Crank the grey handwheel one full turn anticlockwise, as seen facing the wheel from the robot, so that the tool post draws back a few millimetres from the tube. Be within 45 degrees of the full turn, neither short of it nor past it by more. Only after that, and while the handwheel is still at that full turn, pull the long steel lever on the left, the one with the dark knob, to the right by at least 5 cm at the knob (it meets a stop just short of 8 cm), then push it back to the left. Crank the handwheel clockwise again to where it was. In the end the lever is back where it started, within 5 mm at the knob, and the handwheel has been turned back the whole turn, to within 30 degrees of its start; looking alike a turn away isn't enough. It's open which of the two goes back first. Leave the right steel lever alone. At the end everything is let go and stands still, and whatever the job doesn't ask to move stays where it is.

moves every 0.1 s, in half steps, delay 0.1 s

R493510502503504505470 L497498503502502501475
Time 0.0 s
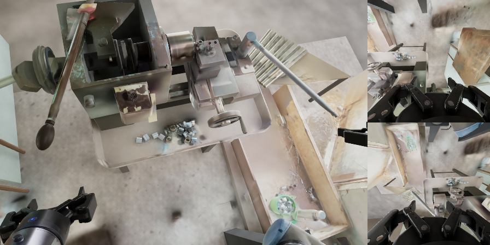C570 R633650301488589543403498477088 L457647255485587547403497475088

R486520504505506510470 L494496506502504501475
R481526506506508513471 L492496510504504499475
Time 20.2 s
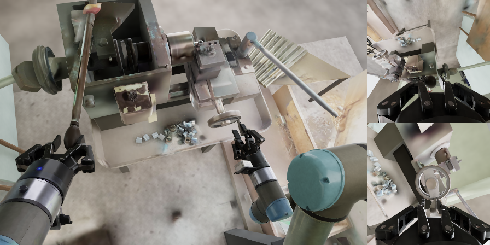C570 R580717320474528593541416536038 L458644284498571571400500498045

R486526498488512542500 L474498502500504500500
R484524497488512542500 L474498502500504500500
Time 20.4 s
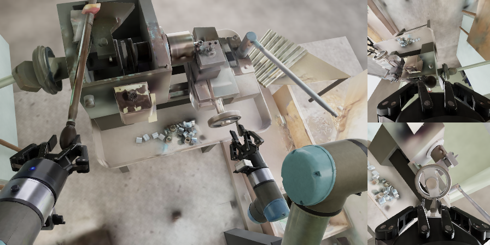C570 R579720319474527593554424537038 L456644284500571571400500500045

R483524494488514542500 L472498501499506502500
R478522495488514542500 L474498502
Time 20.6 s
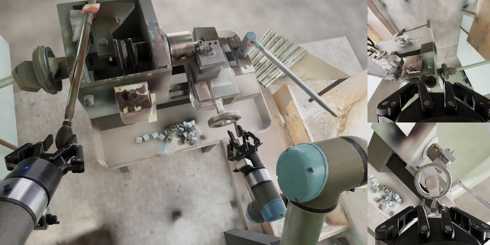C570 R578722319474527593565434538038 L454644285501571571400500501045

R478520495488512544500 L477498501500504500500
R475516494488512544500 L479498501
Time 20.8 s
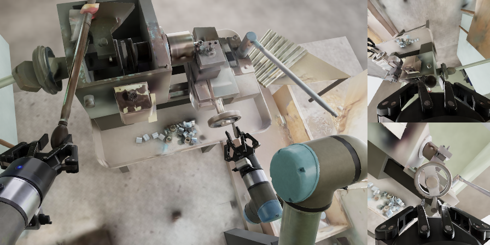C570 R576724319475527593575445537038 L452644285501571570400499503045

R475514492488512544500 L480498502502504501500
R473512491488512542500 L482498503
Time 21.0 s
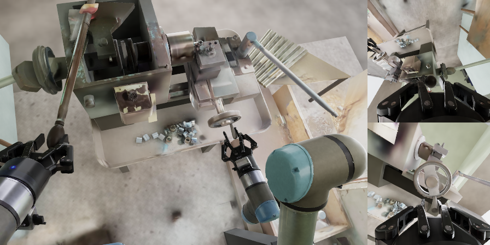C570 R574725318475527593584458535038 L450644285503571571400500504045

R473512491488512542500 L483498501500504500500
R471508493488512542500 L483498501
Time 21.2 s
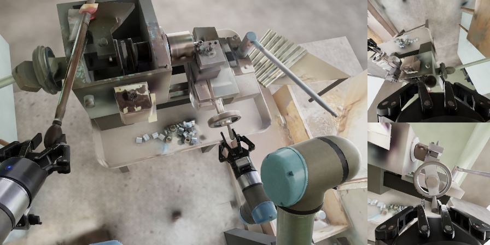C570 R572726317475527593590471533038 L449644285503570571400499505045

R469506492488512542500 L483500501
R471502493488512542500 L487500502499502502500
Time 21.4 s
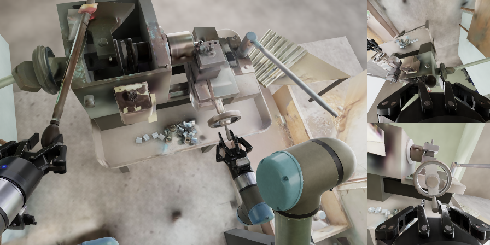C570 R570727317475527593594485530038 L447643285504571571400500506045

R471500493488512544500 L489500503
R471496493488512544500 L493500502
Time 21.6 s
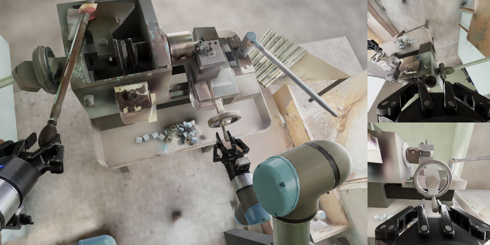C570 R567727316475528593596499526038 L446643285504571570400500506045

R471494493488512544500 L491500501
R472490491488512542500 L496500501
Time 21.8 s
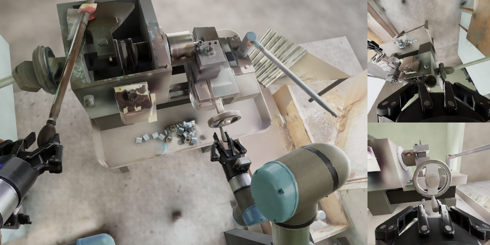C570 R565727315475528593597514522038 L446643285504571570400499507045

R473488491488512542500 L496500501
R473484493490512543500
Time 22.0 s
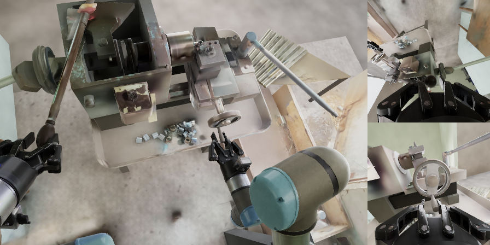C570 R562726314475528593594531516038 L445643285504571570400499507045

R475482494489512545500
R475480494489512545500
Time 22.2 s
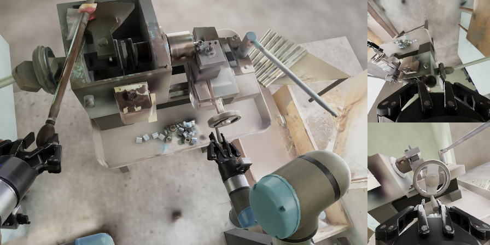C570 R560725314475528593590541512038 L445643285504571570400499507045

R477478492488512542500
R478476495488512542500 L499500502500500500540
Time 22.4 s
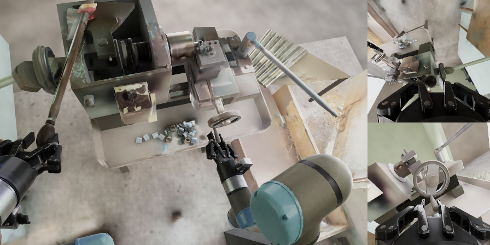C570 R558724314474528593584554507038 L445644285504571570400499507045

R480474496488512542500 L500500500500500500540
R484472497489512545500 L500498500500500500540
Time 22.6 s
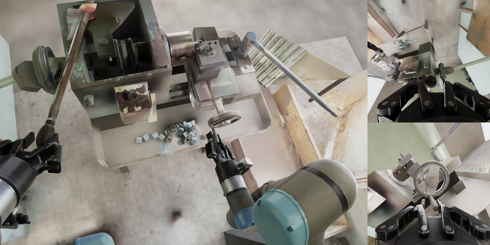C570 R557722313475528592576564501038 L445644285504571570400499507051

R487470496489512545500 L500498500502500501531
R489470496489512545500 L500498500502500501519
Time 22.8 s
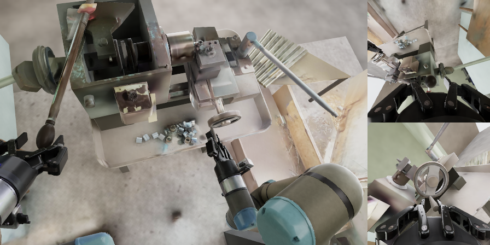C570 R555719313474528592567575496038 L445644285504571570400499507076

R491470497488514542500 L500500500500500500506
R494470498488514542500
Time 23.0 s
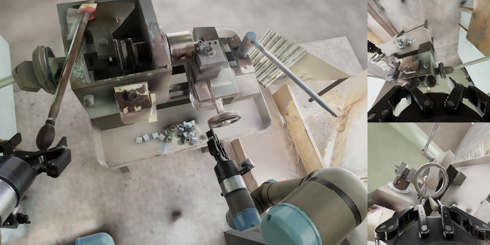C570 R555717312474528592555583490038 L445643285504571571400499507087

R496468499490512543500
R498468499489512545500
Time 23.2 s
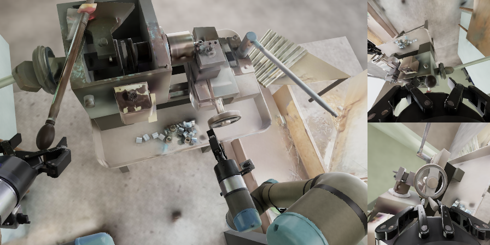C570 R554714312475528593543589485038 L445644285504571570400499507088

R500468500489512545500
R504468501488512544500
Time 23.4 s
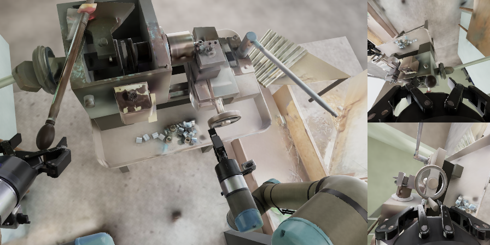C570 R554712312474528593529594480038 L445644285504571570400499507088

R508470503488512542500
R511470504488512542500
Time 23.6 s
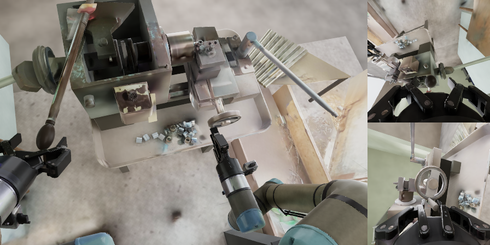C570 R555708312474528592512596474038 L445644285504571570400499507088

R513472504488514542500
R515472505489514545500
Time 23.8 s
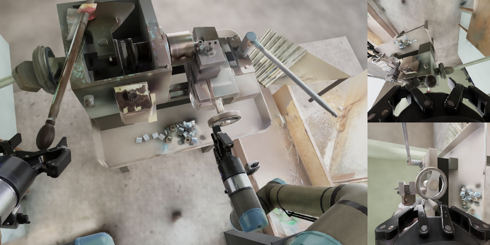C570 R555707313474528592501596471038 L445644285504571570400499507088

R517474506489514545500
R519476506490512543500
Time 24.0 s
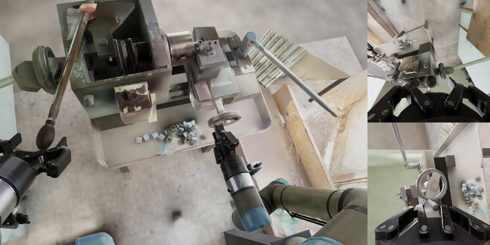C570 R557704313474528593483593467038 L445644285504571570400499507088

R521478507488512542500
R523480508488512542500
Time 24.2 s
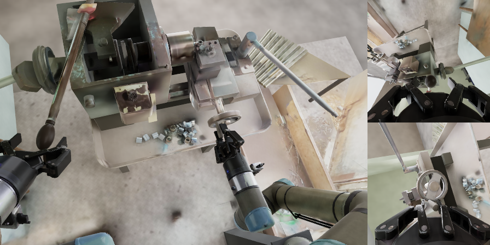C570 R559702313474527593472590466038 L445644285504571570400499507088

R525482506488514544500
R527484507488514542500
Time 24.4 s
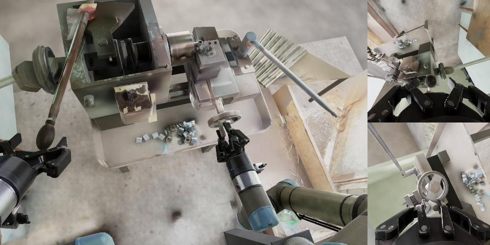C570 R561701314474528592459584463038 L445644285504571570400499507088

R527488507488514544500
R528490509488514542500
